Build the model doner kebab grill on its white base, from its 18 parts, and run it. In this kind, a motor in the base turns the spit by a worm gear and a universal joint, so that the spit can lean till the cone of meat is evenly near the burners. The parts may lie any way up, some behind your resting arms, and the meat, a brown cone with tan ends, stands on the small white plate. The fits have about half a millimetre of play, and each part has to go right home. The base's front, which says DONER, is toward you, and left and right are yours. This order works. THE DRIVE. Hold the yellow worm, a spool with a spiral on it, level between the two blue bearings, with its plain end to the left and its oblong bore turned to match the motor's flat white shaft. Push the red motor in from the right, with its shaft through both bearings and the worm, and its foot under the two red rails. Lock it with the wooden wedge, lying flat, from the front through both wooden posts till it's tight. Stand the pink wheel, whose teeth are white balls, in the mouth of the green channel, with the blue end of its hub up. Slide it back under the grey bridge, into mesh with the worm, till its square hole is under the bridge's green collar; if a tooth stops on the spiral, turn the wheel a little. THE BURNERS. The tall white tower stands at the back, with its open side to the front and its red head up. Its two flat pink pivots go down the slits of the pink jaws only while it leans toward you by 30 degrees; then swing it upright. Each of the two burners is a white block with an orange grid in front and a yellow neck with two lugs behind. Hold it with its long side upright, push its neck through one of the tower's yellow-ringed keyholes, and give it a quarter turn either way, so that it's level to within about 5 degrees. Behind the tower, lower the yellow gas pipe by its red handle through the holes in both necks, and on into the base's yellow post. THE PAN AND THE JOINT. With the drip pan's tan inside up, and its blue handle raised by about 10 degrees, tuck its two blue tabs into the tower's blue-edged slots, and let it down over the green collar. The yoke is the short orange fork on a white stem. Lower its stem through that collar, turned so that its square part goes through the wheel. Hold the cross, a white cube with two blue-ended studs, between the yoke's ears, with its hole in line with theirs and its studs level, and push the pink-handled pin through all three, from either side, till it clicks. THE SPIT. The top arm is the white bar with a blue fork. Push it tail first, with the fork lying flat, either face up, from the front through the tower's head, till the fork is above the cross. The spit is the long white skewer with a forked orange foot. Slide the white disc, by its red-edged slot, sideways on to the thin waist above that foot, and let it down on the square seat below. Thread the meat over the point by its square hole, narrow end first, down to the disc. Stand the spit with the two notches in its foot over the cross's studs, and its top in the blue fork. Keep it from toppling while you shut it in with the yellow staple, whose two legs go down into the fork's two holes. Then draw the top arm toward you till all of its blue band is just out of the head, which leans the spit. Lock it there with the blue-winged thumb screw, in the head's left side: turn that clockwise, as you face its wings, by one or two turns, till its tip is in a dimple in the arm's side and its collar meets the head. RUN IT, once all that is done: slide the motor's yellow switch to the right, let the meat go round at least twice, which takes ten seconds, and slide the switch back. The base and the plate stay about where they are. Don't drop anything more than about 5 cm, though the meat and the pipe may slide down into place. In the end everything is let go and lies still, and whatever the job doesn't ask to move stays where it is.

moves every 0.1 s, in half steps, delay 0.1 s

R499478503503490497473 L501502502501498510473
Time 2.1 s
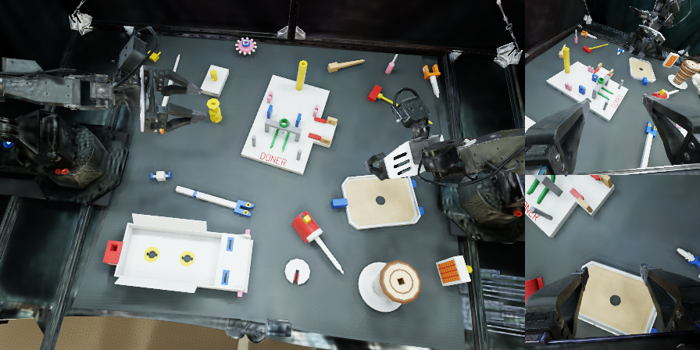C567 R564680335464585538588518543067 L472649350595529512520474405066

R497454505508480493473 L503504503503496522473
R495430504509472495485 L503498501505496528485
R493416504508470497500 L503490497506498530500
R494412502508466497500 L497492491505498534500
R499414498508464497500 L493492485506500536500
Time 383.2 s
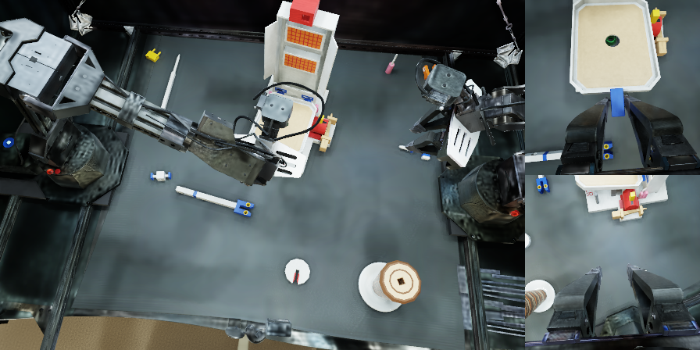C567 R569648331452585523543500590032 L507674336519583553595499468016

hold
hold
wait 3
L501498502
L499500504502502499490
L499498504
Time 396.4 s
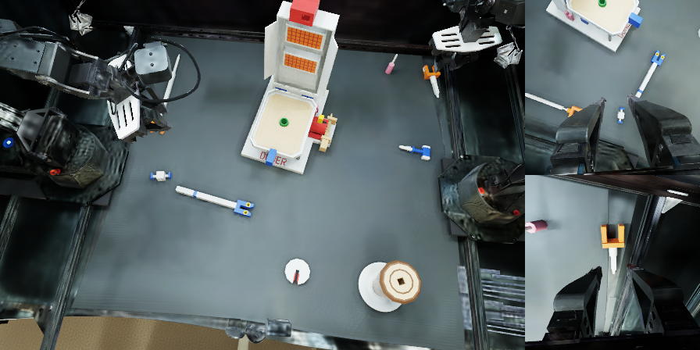C567 R615684399500599511599498512032 L457648340551585513526500403027

R499496503
R499496503
R499496503
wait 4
R499522503
R500538506
R499550504
R502540499
R501536497
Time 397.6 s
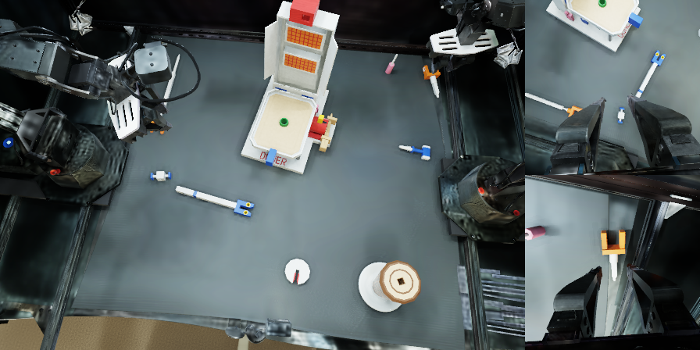C567 R614687401500599513599499512032 L457648340551585513526500403027

R501536496
R501530496
R503528495
R501528497
R501528496
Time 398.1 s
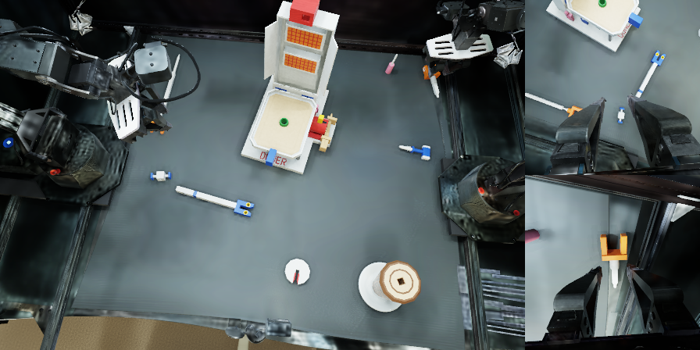C567 R614692401500599513599499512032 L457648340551585513526500403027

R501526496
R503520495
R501520496
R500524494
R500524494
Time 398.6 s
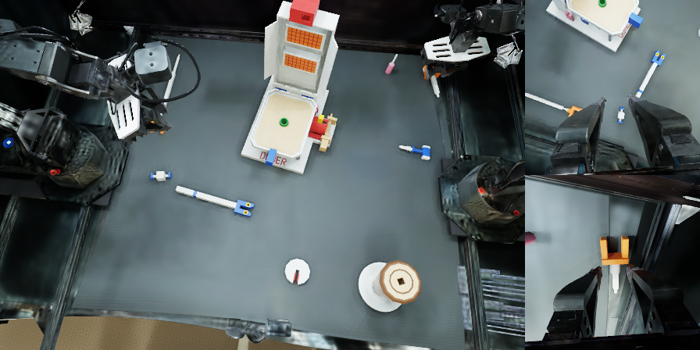C567 R614694402500599513599499512032 L457648340551585513526500403027

R502520493
R502514493
R502512493
R502512493
R502512493
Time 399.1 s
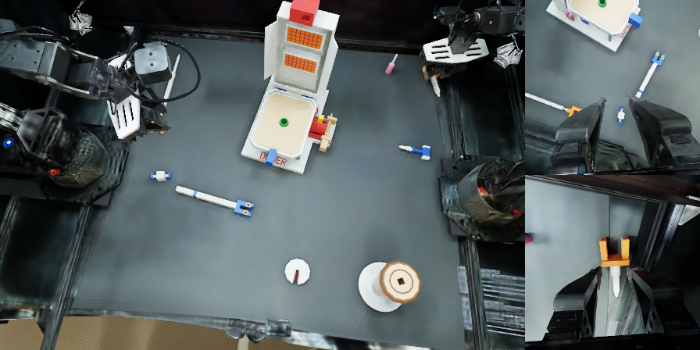C567 R614695402500599513599499512032 L457648340551585513526500403027

R503510495
R501506496
R499504498
hold
hold
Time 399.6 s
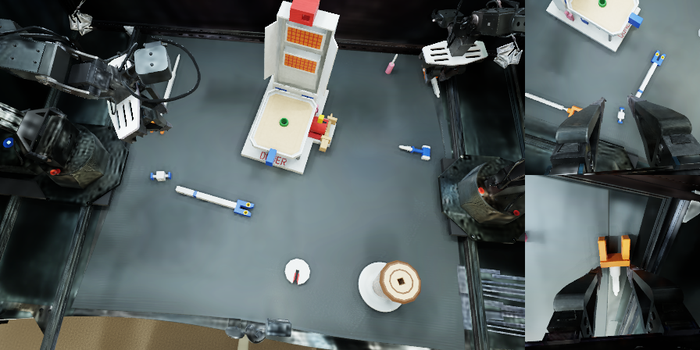C567 R615697401500599511599499512032 L457648340551585513526500403027

hold
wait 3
R500498500500500500468
R500498500500498500468
R498500501500498500482
R500498500500500500488
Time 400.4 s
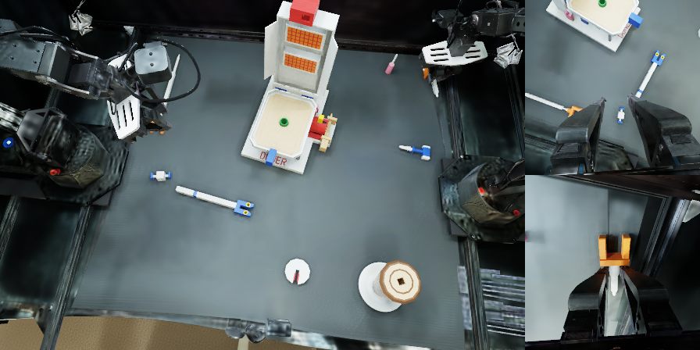C567 R615697401500599511599499512013 L457648340551585513526500403027

R500498500500500500488
R500498500500498500488
hold
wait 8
R486456509505496503490 L524478502504496494519
R472414518510490505490 L548454505509492489519
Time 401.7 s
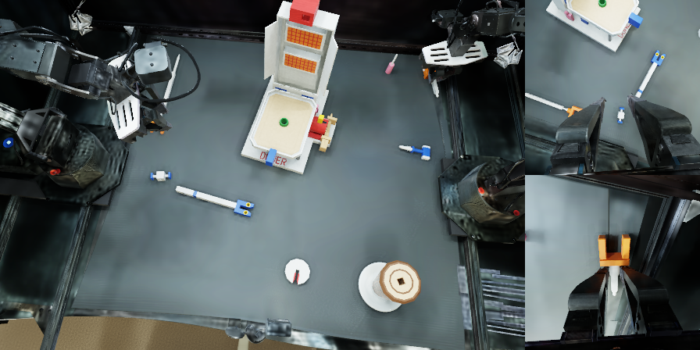C567 R615696401500599510599499513013 L457648340551585514526500404031

R439396525514480510490 L570432502511490482510
R411404524515470514490 L578424499512490479500
R396416512514464516490 L582418494513490475500
R392418506513462519490 L585414488512490473500
R394418500513462521490 L587412482509490472500
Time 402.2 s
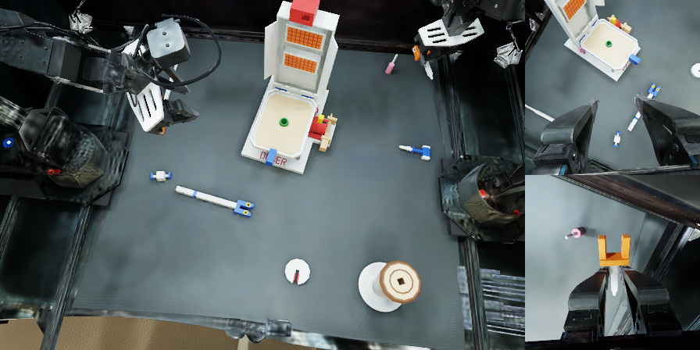C567 R600679403489598516595505531013 L472634340560576525535503406045

R395418495513464521490 L586410480509490470500
R394418487515464520490 L584412474508492468500
R397418482513464521490 L581410471506492466500
R399416477513462521490 L581408464503494465500
R404418473513462521490 L578410461503494465500
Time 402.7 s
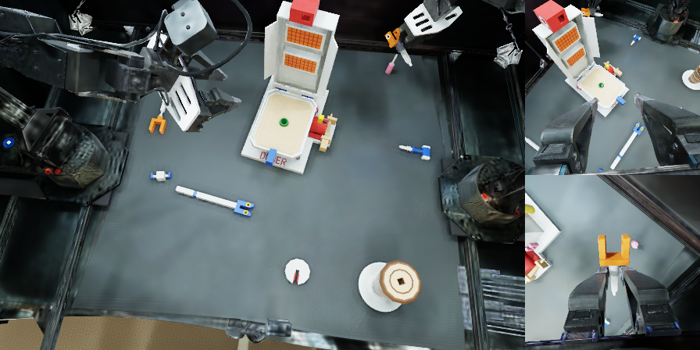C567 R579665400471594517580514558013 L491616335573559534543499410045

R406412466516462522490 L573414459503496465500
R406410460516462522490 L568416456501496466500
R417414460513466521490 L559446474500498475500
R428422461513470519490 L551474494501500485500
R440430465510474518490 L546488510501500489500
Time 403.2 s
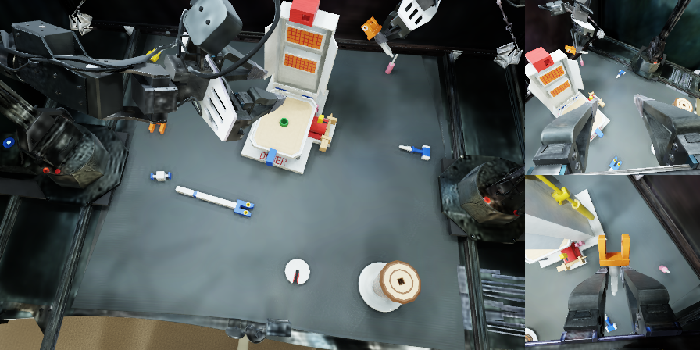C567 R561649392454588514559518579013 L506603327582543537545491411045

R443430462512474517490 L528490514500500494500
R444430458510474518490 L511486513
R448432458510476518490 L501486508
R449430456511474520490 L498484507
R451430453513474519490 L496486506
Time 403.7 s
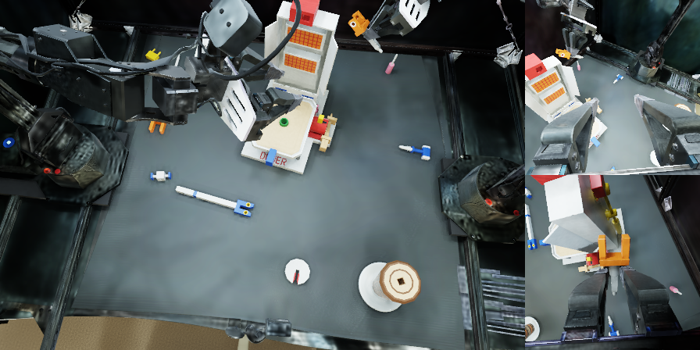C567 R551637384443582509540518590013 L511604328583541537544490411045

R453430453512476517490 L498488507
R455432448510474518490 L496488508
R456432443510472518490 L497488505
R459438446508474516490 L496492501
R457444441506472517490 L497492503
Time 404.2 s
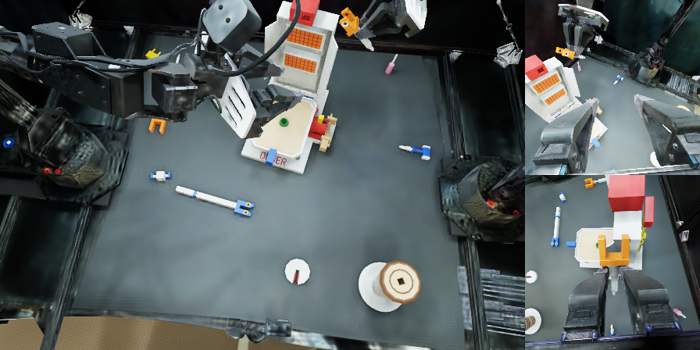C567 R542626373434575503520514597013 L511603328584541537544490411045

R455446435506468517490 L498494501
R461452441505472515490
R458460438503472514490
R456464432503468514490
R461470439502472512490
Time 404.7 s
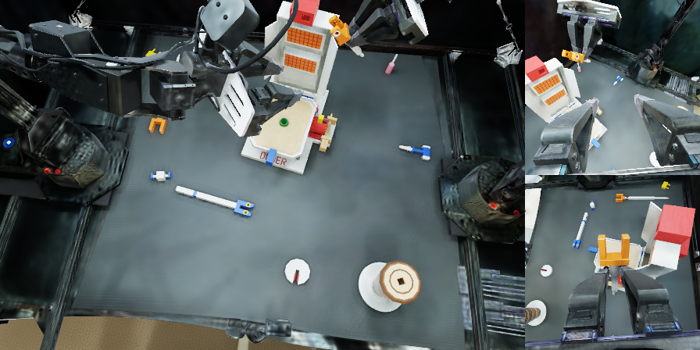C567 R535618361428569490497512599013 L511602328584540537544489411045

R460476437499472511490
R457480434497468509490
R461486441496472508490
R467486446496474508490
R470486449497478509490
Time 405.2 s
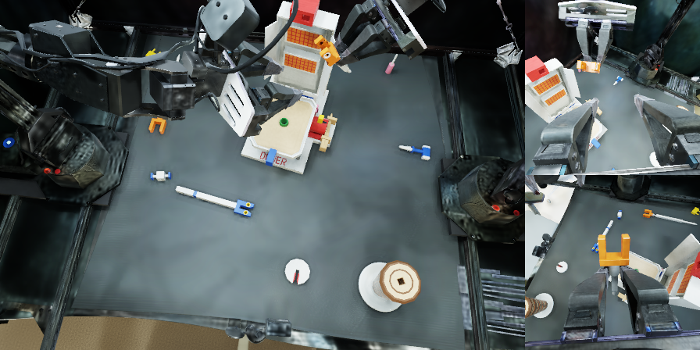C567 R528614348428564474475510596013 L511602328584540537544489411045

R473486450497478509490
R476490460496482508490
R479490469496486506490
R482492472497488505490
R484492476497490505490
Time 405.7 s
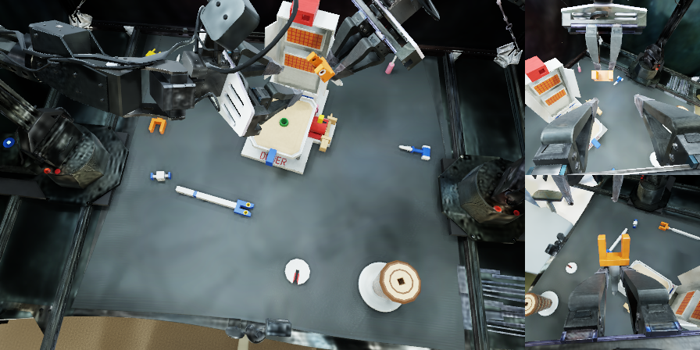C567 R525613340429561464462509592013 L511602328584540537544489411045

R484490478497492505490
R487492479497492503490
R487492481497492503490
R486492484497492503490
R486492484497494503490
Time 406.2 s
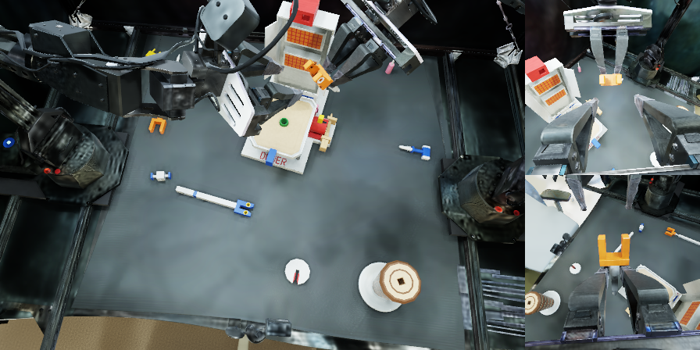C567 R523612336431560460457509590013 L511602328584540537544489411045

R489492485497494503490
R490494489
R491494492
R492496494
R490496495
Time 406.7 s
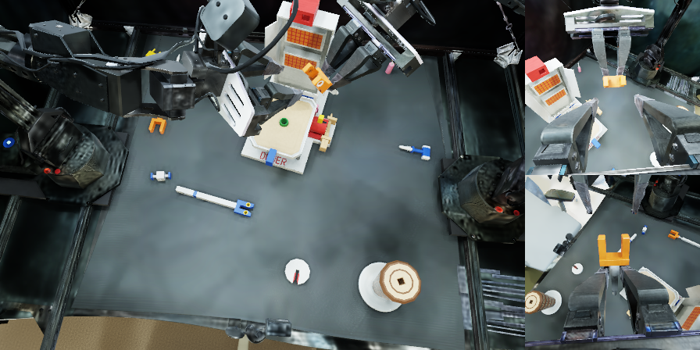C567 R523612335431559458454509588013 L511602328584540537544489411045

R491496497
R494496496
R497496497
R497500499
hold
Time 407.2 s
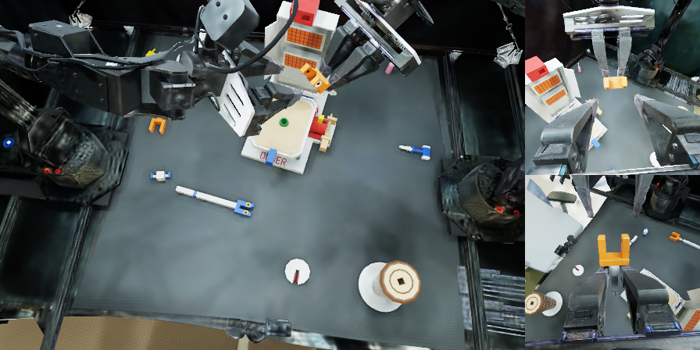C567 R522611334431558457454510588013 L511602328584540537544489411045

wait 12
L515508508499498503500
L527510512497496503500
L535516516497494505500
L527514512
L522514509
L520512510
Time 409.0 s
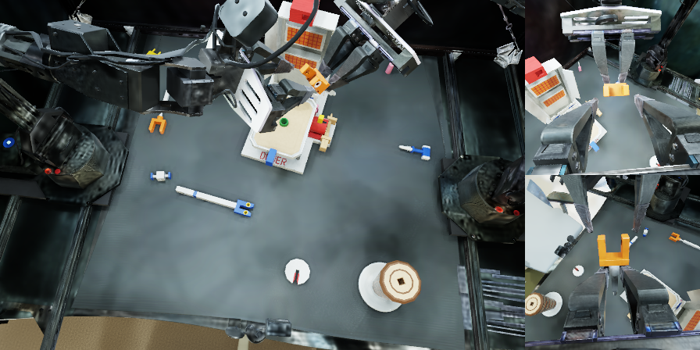C567 R522611334431558457454510588013 L515603330582542538546489412045

L520514510
L520514510
L518514511
L513510508
L513510506
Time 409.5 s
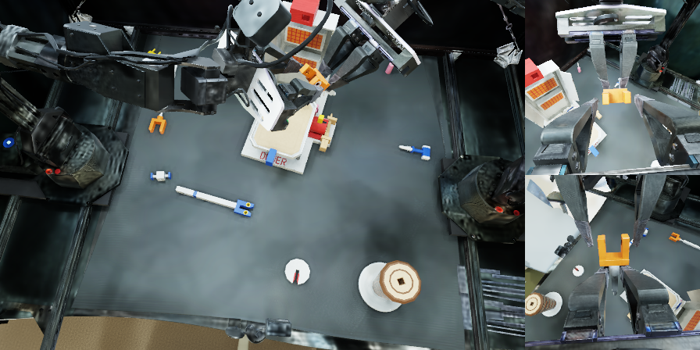C567 R522611334431558457454510588013 L519605332582542538546489412045

L515508506
L510508505
L506506506
L503506503
L505508503
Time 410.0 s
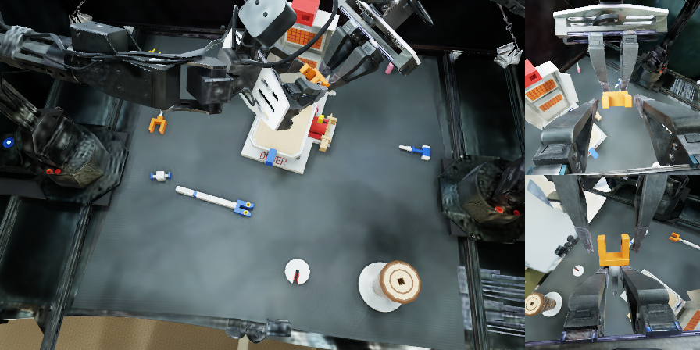C567 R522611334431558457454510588013 L520606332582542538546489412045

L505508503
L503508503
L503506501
hold
hold
hold
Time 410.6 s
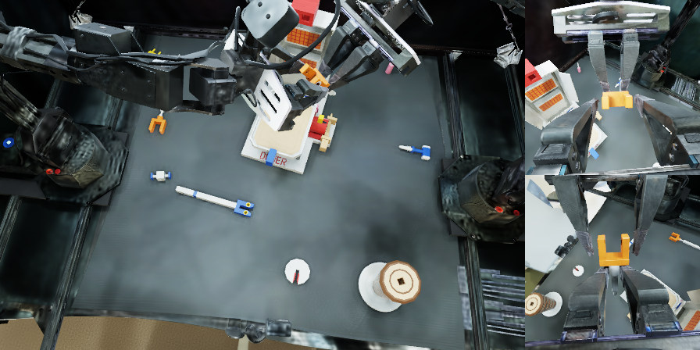C567 R522611334431558457454510588013 L521606332582542538547489412045

hold
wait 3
L501500502500500500460
L501500502500500500460
L500498500499500498467
L499500498500500500467
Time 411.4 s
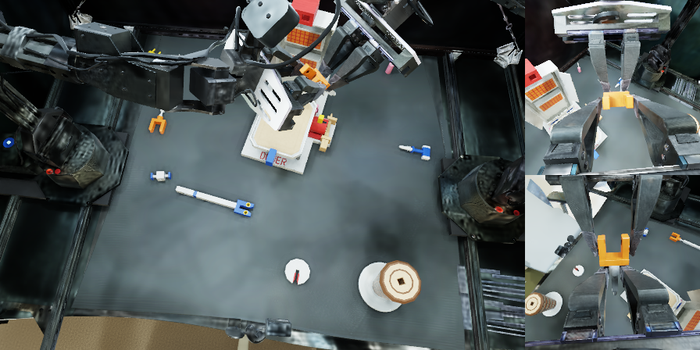C567 R522611334431558457453510588013 L521606333582543538547489412034

L500498500500500500467
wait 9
R500500500500500500514
R500502500500500500511
R499500503500500500508
L500504500
hold
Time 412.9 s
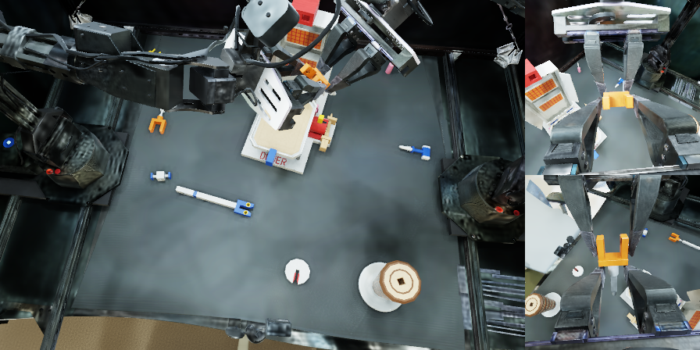C567 R522611334431558457454510588023 L521606333582543538547489412034

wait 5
R514484510503502501500
R531468517503502503500
R539462523
R540458525
R531470517
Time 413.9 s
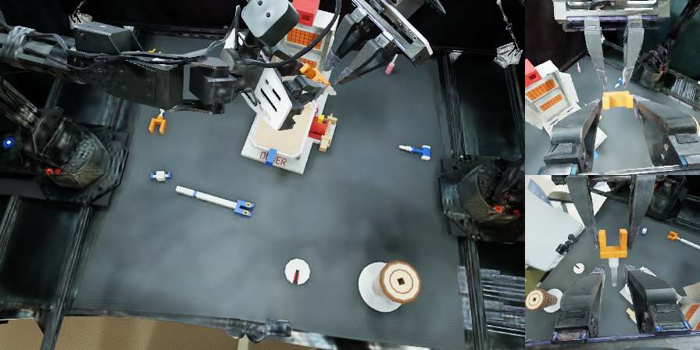C567 R526608336431558457454509588023 L521606333582543538547489412034

R522480509501500502500
R515486508500500500500
R515488508498500501500
R511490507
R506494506
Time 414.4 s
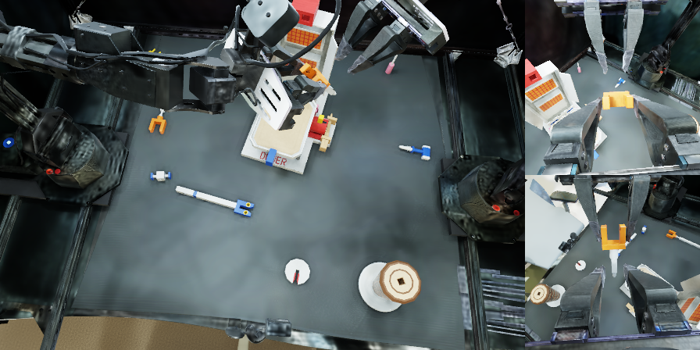C567 R529605338431558457453510588023 L521606333582542538547489412034

R503492503
R503494501
R503496503
R503496501
R503496503
R503496501
R503496501
hold
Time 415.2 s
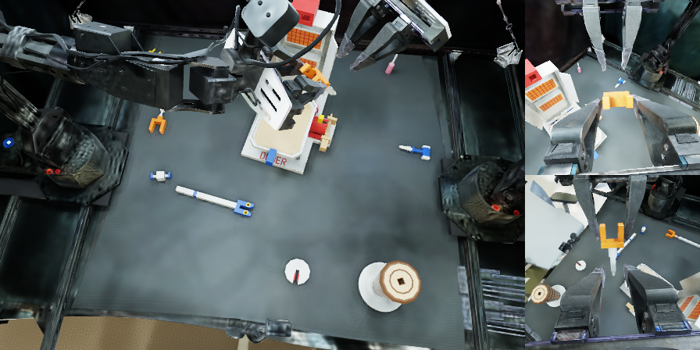C567 R530605339431558457454510588023 L521606333582542538547489412034

hold
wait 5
R509516489499506490500 L503526516496492506490
R518534477497512480500 L506548532489482512490
R526550470497518472500 L506568544484476520490
R530562463496520468500 L504570551482472521490
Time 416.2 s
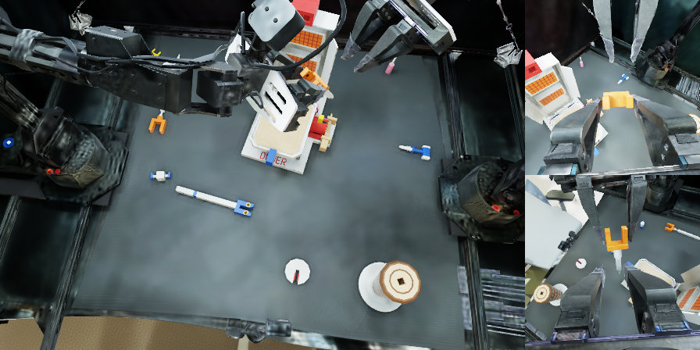C567 R532606338432562461459513590023 L521612335577548541552489415034

R522548472496514476500 L504540539487478513490
R525552475499516477500 L501538535485478511490
R532560475499520473500 L499546536484476514490
R526552477501516478500 L499536534487478511490
R531556479501518478500 L497542535485476511490
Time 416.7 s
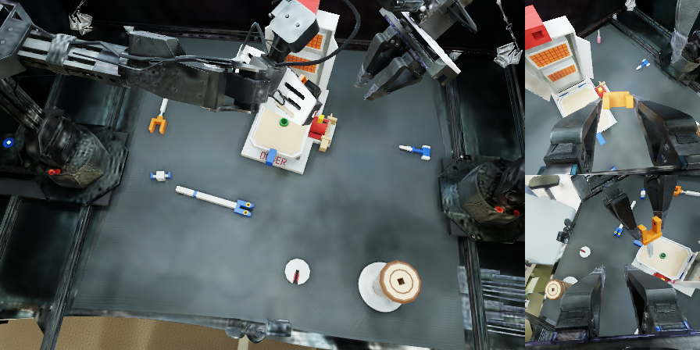C567 R538615332439573469476520595023 L521626343562563548567489427034

R540562480502524476500 L495548535484474514490
R532552483504518480500 L498536530487480511490
R537556484506518479500 L492540534485478511490
R546566487507526477500 L491546535484474514490
R537554490507520483500 L492534528487478511490
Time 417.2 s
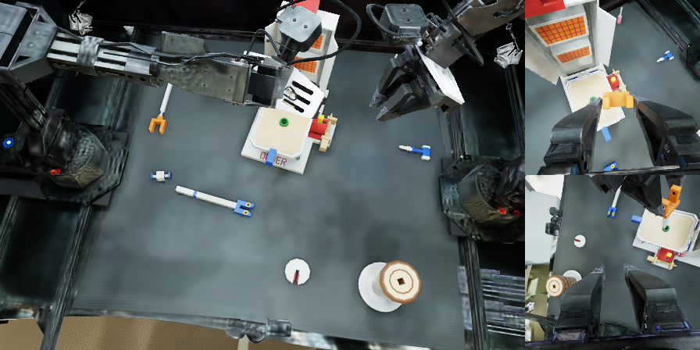C567 R546624329446582481496520598023 L519638350546574550579491440034

R539556491509520484500 L491538528487476511490
R548564499511526484500 L489548529484474514490
R537554496508520487500 L491536524487480511490
R540556501513522489500 L488536527487478511490
R547562508515526489500 L486538522485476511490
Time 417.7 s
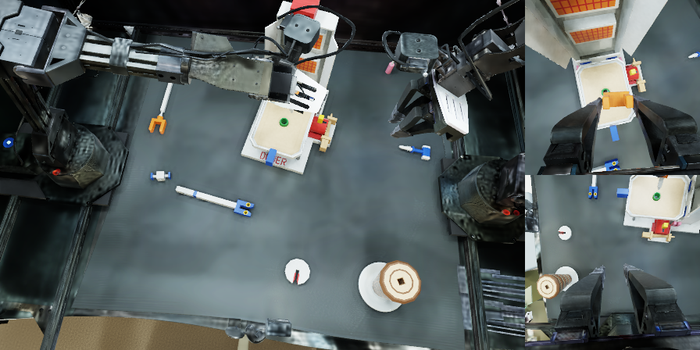C567 R556633328451587496516514598023 L516650356528583548589497454034

R537552502512518492500 L489530518488480508490
R529546505511514494500 L497524516494488502490
R527544510511516496500 L502528512496492499490
R524542509512514498500 L501532510497494499490
R522536508512510498500 L497532511498494501490
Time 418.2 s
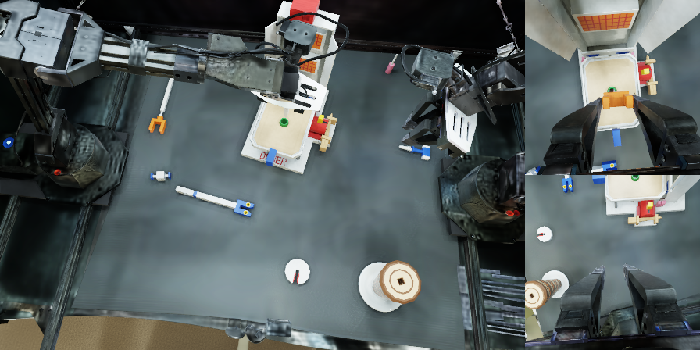C567 R563640329452587510532507594023 L515659359519587546593499464034

R515530506509506495500 L497522509
R511530507507506496500 L498508507
R511530507508506497500 L498500507
R511528507508506499500 L497498505
R508526506508504497500 L497498505
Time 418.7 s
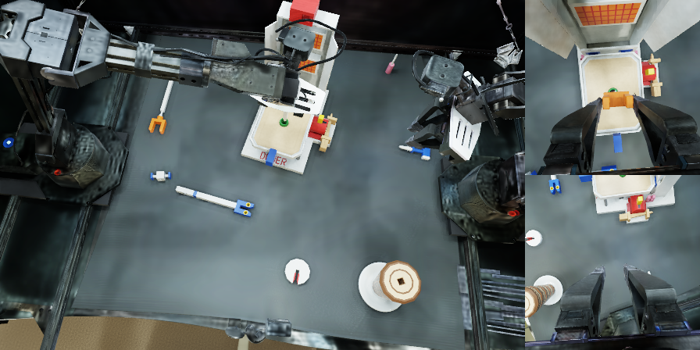C567 R567644330452586517539503592023 L515663360517588545594499465034

R506526504506504498500 L499496504
R508528506508504497500 L497498505
R508526506508502497500 L499496504
R505522503505500496500 L499496503
R501520504504500494500 L499496503
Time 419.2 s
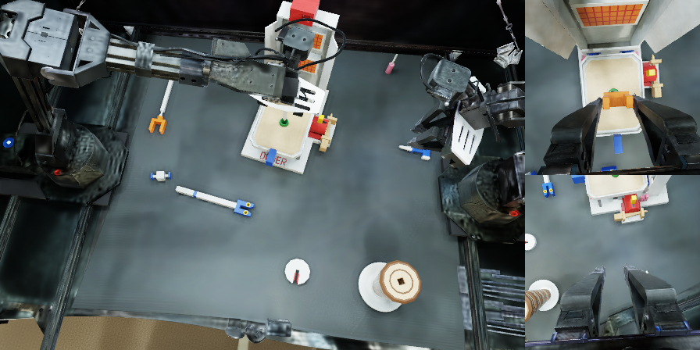C567 R569646331450584522542502591023 L514663360517587545594499465034

R499518503503500495500
R498518501503498495500
R500518500503498495500
R501518502502498493500
R499514503503500495500 L500496500
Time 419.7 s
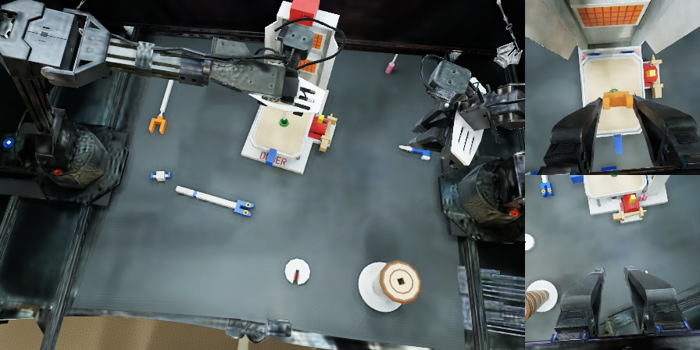C567 R569646331451584522543501590023 L514663360517587545594499466034

R499512503 L501496497
R499506498 L499496498
hold
L501496497
hold
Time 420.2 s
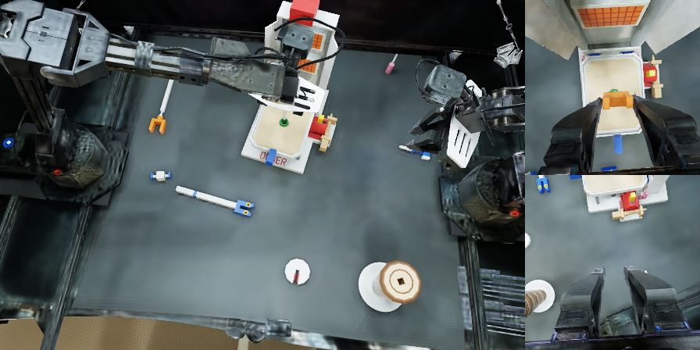C567 R569648331452585523542499591023 L514663360517587545594499466034

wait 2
L500502500
L499508498498500501490
L498510501
L500514500
L498512501
L498510501
L498508501
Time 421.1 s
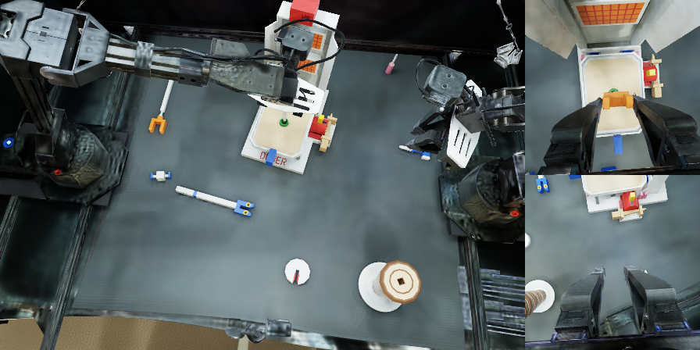C567 R569648331452585523543499590023 L514664360518588545594499466034

L500506500
L500506500
L498508501
L500506500
L499506503
L499504503
hold
L500504500
L500504500
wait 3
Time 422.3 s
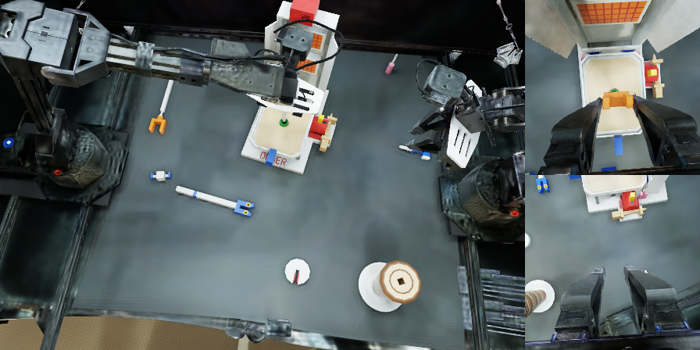C567 R569648331452585523543499590023 L514664360517588545594499466034

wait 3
L502502499
L500504500
L502508499
L500510500
L500510500
L500508500
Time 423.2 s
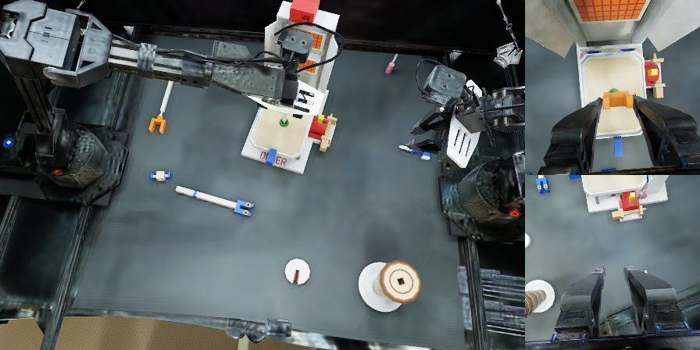C567 R569648331452585523543499590023 L514666360517588544594499466034

L500508500
L498514501
L500516500
L498512501
L501512502
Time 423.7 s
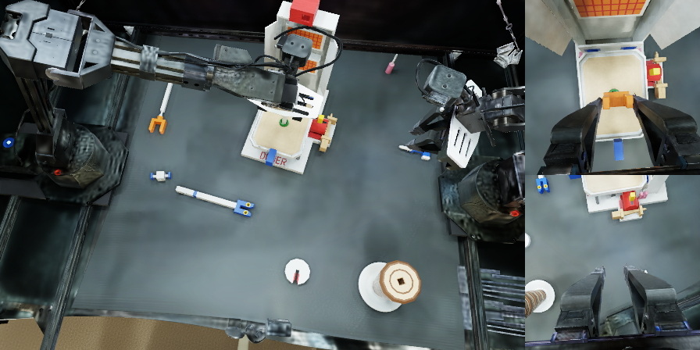C567 R569648331452585523543499590023 L514668360517588544594499466034

L499514503
L500510500
L500512500
L498516501
L498510501
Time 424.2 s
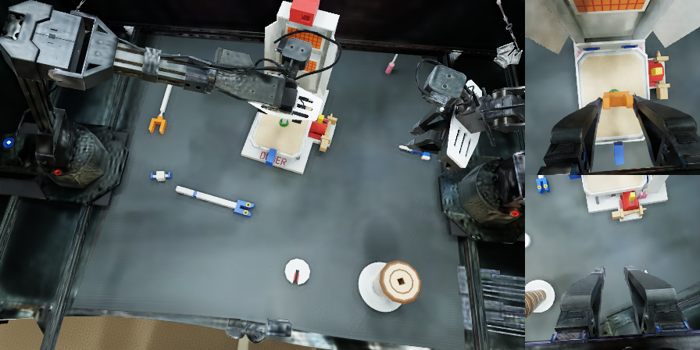C567 R569648331452585523543499590023 L514671360517588544594499466034

L499512503
L501512502
L500510500
L499510503
L500514500
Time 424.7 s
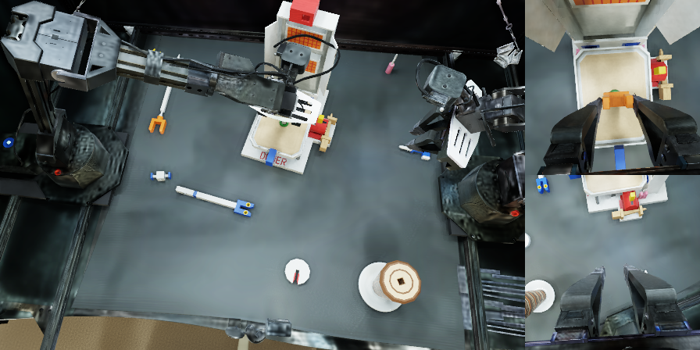C567 R569648331452585523543499590023 L514673360517588544594499466034

L500512500
L500512500
L500514500
L500512500
L500512500
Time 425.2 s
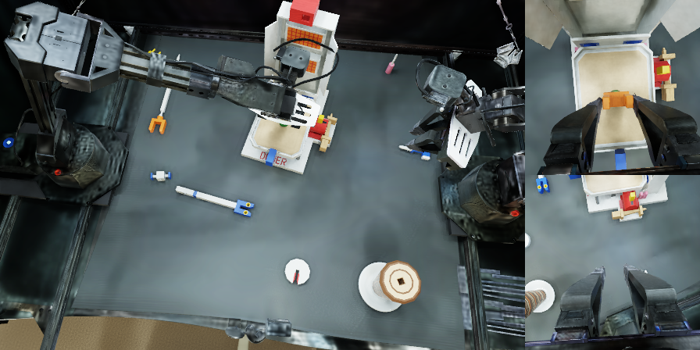C567 R569648331452585523543499590023 L514676360517588544594499466034

L500514500
L500510500
L499508498
L500506500
L500510500
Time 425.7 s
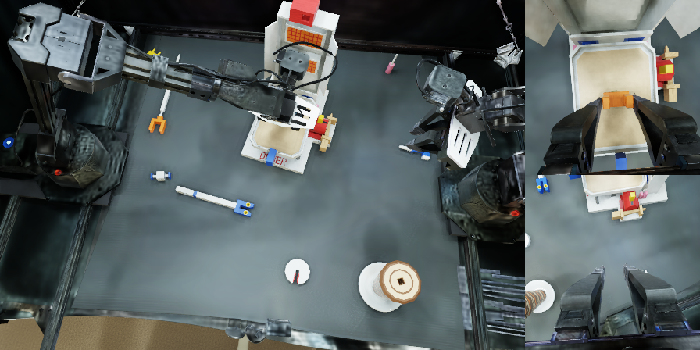C567 R569648331452585523543499590023 L514678360517588544594499466034

L501510497
L501508497
L500508500
L500506500
L500500500
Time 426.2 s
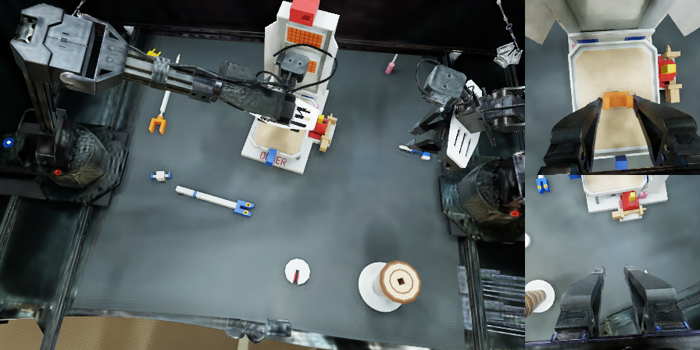C567 R569648331452585523543499590023 L514680360517588545594499466034

L500500500
hold
hold
L502498499500500500514
L500498500500500500513
L501498497499500498511
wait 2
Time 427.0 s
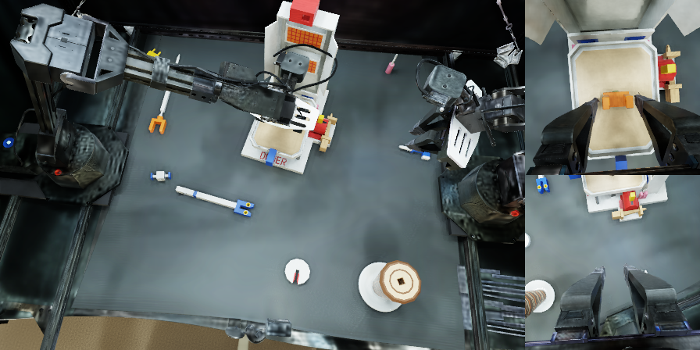C567 R569648331452585523543499590023 L514680360517588545594499466045

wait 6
L502496499
L503496501
L502496499
hold
hold
hold
hold
hold
R497500511497508499505 L498472488500502500500
R492500522497516497505 L497444478501504497500
R489498531495522497500 L496426468501506496500
R491492524497516499500 L504438467500508494500
R489490531496520501500 L485448469499516498500
